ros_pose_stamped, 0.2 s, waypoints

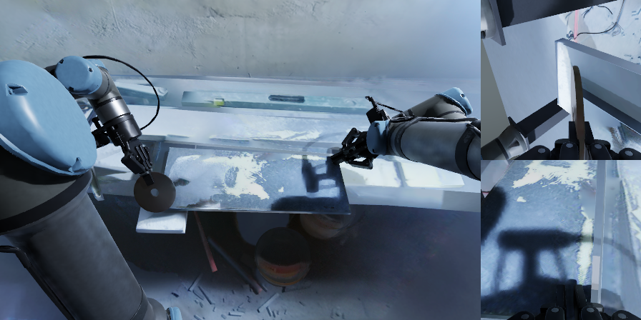R 534 -238 770, -11 76 -64, 99 14 0, 10. L 428 272 812, -64 -43 -64, 70 1 -71, 7. Camera 80 0 1477, 53 5 -85, 5 -100 -3
right_pose: {position: {x: 0.5344, y: -0.2382, z: 0.7703}, orientation: {x: -0.594, y: -0.684, z: -0.277, w: 0.320}}
right_gripper: {position: 0.0104}
left_pose: {position: {x: 0.4280, y: 0.2718, z: 0.8124}, orientation: {x: -0.575, y: -0.699, z: 0.408, w: 0.122}}
left_gripper: {position: 0.0069}

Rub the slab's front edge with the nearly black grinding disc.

right_pose: {position: {x: 0.5335, y: -0.2392, z: 0.7683}, orientation: {x: -0.596, y: -0.683, z: -0.274, w: 0.321}}
right_gripper: {position: 0.0109}
left_pose: {position: {x: 0.4300, y: 0.2719, z: 0.8124}, orientation: {x: -0.575, y: -0.699, z: 0.408, w: 0.122}}
left_gripper: {position: 0.0000}
